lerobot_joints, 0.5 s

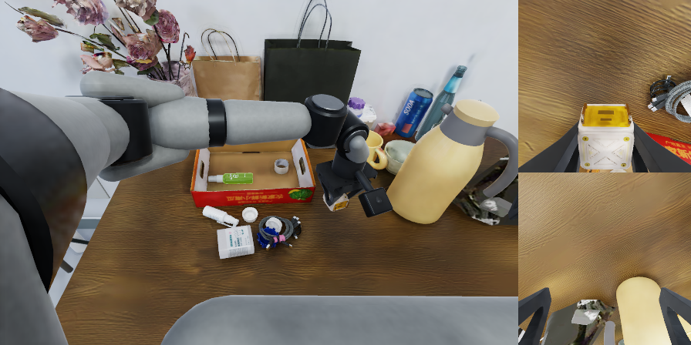R joints -45 138 -41 -140 -21 -55 -41, 250 -341 264, 0 0 -100, 50 87 0, 89. L joints -62 14 -74 -99 -27 6 -82, 415 -116 114, -1 -1 -100, -34 94 -1, 36. Torso joints 529. Base. Camera 62 58 554, 70 0 -71, 0 -100 1
{"right_j1.pos": -44.9, "right_j2.pos": 137.8, "right_j3.pos": -41.2, "right_j4.pos": -140.3, "right_j5.pos": -20.5, "right_j6.pos": -54.9, "right_j7.pos": -41.2, "right_grip.pos": 99, "left_j1.pos": -62.3, "left_j2.pos": 14.0, "left_j3.pos": -73.8, "left_j4.pos": -98.7, "left_j5.pos": -26.7, "left_j6.pos": 5.6, "left_j7.pos": -82.0, "left_grip.pos": 40, "t1.pos": 529.0, "forward.pos": 0.0, "left.pos": 0.0, "turn_left.pos": 0.0}

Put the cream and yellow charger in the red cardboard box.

{"right_j1.pos": -44.9, "right_j2.pos": 137.8, "right_j3.pos": -41.2, "right_j4.pos": -140.3, "right_j5.pos": -20.5, "right_j6.pos": -54.9, "right_j7.pos": -41.2, "right_grip.pos": 99, "left_j1.pos": -62.8, "left_j2.pos": 26.9, "left_j3.pos": -65.5, "left_j4.pos": -87.4, "left_j5.pos": -25.3, "left_j6.pos": -31.2, "left_j7.pos": -80.6, "left_grip.pos": 0, "t1.pos": 529.0, "forward.pos": 0.0, "left.pos": 0.0, "turn_left.pos": 0.0}
